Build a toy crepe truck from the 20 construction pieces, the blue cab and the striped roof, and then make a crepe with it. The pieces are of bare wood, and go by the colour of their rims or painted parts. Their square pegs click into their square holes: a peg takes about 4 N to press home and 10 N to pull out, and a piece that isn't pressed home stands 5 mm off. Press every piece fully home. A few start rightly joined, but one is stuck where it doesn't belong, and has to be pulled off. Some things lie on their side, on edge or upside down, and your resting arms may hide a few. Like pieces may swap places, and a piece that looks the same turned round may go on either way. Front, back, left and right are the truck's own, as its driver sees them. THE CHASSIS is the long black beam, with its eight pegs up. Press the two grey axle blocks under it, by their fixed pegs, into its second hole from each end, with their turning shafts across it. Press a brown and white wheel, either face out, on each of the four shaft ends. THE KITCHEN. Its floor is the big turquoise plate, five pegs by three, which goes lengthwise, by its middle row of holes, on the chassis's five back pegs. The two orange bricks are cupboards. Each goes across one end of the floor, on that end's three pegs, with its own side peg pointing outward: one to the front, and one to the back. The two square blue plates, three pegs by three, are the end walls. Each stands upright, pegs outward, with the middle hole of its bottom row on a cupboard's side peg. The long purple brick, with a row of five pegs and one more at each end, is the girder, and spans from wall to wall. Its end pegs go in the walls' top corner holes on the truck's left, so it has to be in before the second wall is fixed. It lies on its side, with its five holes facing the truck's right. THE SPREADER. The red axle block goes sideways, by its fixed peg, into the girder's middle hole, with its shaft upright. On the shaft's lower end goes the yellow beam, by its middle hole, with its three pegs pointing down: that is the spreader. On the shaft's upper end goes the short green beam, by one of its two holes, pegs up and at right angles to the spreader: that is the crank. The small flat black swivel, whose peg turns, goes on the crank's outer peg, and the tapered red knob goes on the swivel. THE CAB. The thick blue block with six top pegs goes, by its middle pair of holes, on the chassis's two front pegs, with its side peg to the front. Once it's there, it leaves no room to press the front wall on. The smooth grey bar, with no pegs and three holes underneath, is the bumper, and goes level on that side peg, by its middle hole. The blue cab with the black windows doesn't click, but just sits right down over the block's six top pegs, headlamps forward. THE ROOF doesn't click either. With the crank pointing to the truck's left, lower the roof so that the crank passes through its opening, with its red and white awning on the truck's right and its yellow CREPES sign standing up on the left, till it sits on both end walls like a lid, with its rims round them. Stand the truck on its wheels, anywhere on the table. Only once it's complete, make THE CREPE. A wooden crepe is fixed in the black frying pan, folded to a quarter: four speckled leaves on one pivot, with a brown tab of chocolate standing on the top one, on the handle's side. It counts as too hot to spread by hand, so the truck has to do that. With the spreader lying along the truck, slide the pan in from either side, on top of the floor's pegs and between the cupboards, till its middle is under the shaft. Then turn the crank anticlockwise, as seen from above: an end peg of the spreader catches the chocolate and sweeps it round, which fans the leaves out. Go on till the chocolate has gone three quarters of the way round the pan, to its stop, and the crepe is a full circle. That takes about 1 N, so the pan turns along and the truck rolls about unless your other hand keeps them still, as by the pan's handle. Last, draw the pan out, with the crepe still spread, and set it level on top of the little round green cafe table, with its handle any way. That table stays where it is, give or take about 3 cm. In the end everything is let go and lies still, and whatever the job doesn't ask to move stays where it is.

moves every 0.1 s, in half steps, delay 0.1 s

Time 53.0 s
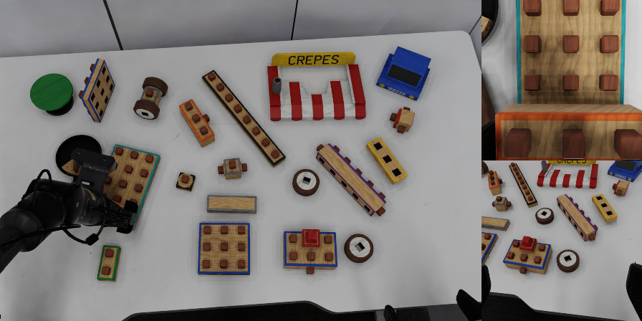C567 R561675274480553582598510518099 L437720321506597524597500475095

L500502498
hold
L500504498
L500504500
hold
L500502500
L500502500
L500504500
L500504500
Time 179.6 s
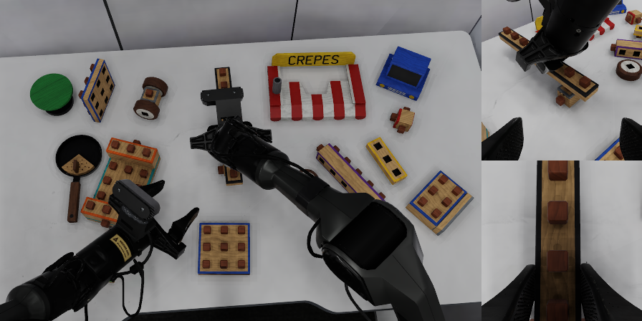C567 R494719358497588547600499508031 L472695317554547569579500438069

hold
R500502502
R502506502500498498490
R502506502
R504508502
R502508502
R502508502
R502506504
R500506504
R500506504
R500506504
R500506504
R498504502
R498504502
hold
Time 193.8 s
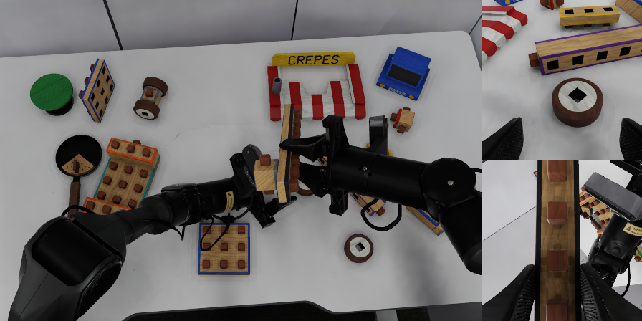C567 R514668322421547539514576437031 L520721333578551536542500409069

L518508495
L514506497
L510504501
L508502500
L508502500
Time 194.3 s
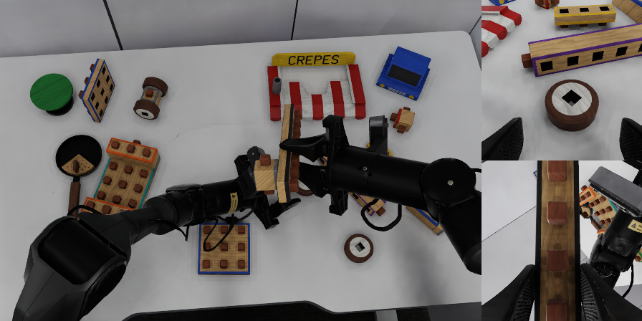C567 R514668322421547539514576437031 L521721333578551535541500409069

L506502500
L506502500
hold
hold
hold
hold
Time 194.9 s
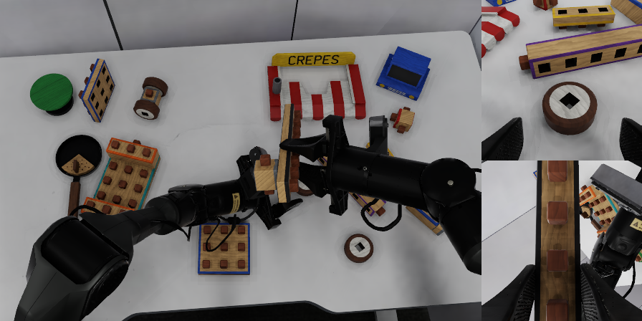C567 R514668322421547539514576437031 L522721333579551535541500409069

hold
L512508505
L523516511
L521514509
L517516509
L515514509
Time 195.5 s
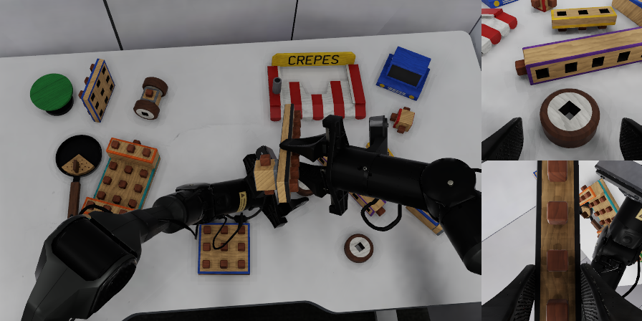C567 R514668322421547539514576437031 L526724335579550535540500409069

L517514509
L512512507
L510512505
L510512505
L510510505
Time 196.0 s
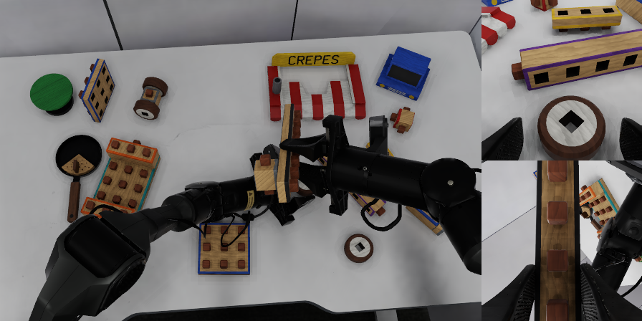C567 R514668322421547539514576437031 L529726336579550535541500409069

L510510505
L510510505
L506508502
L502508500
L498506500
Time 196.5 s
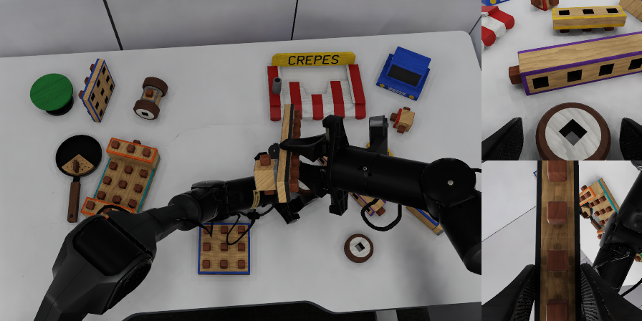C567 R514668322421547539514576437031 L531727337579550536542499409069

L498504500
L498504500500500502460
L496504500500500502460
L498504498500500502460
L498502498500500502460
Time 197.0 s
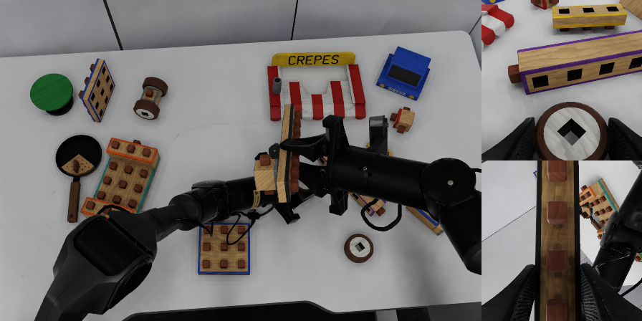C567 R514668322421547539514576437031 L531727337579550536542499409051

L498502498500500502460
L498502500498500500460
hold
hold
hold
